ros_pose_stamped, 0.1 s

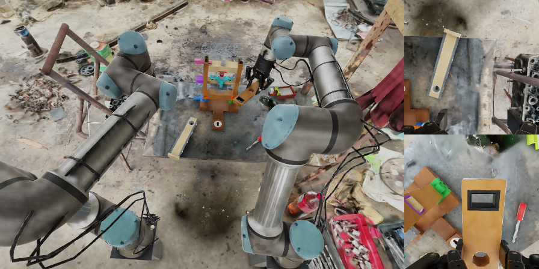R 639 -168 230, -20 18 -96, -67 -74 0, 49. L 488 270 303, 20 0 -98, -3 100 -1, 82. Camera -135 47 1015, 54 1 -84, 6 -100 2
right_pose: {position: {x: 0.6391, y: -0.1682, z: 0.2300}, orientation: {x: -0.925, y: 0.355, z: 0.126, w: 0.047}}
right_gripper: {position: 0.0485}
left_pose: {position: {x: 0.4880, y: 0.2698, z: 0.3033}, orientation: {x: -0.015, y: 0.995, z: -0.002, w: 0.102}}
left_gripper: {position: 0.0823}

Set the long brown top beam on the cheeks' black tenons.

right_pose: {position: {x: 0.6480, y: -0.0916, z: 0.3141}, orientation: {x: -0.824, y: 0.550, z: 0.112, w: 0.073}}
right_gripper: {position: 0.0079}
left_pose: {position: {x: 0.4879, y: 0.2698, z: 0.3032}, orientation: {x: -0.015, y: 0.995, z: -0.002, w: 0.101}}
